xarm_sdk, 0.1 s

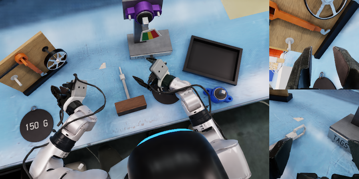R 343 -48 59, 71 65 -28, 68 -73 3, 82. L 320 258 101, 80 53 -28, 5 -53 -85, 28. Camera 80 40 720, 27 -6 -96, -23 -97 0
right.set_servo_cartesian([342.6, -48.2, 59.4, 173.3, -73.7, 49.2])
right.set_gripper_position(850)
left.set_servo_cartesian([320.2, 257.9, 100.9, -108.4, -26.8, -48.1])
left.set_gripper_position(292)

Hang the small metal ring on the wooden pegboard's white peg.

left.set_servo_cartesian([306.3, 270.4, 117.4, -118.0, -34.3, -39.8])
left.set_gripper_position(294)
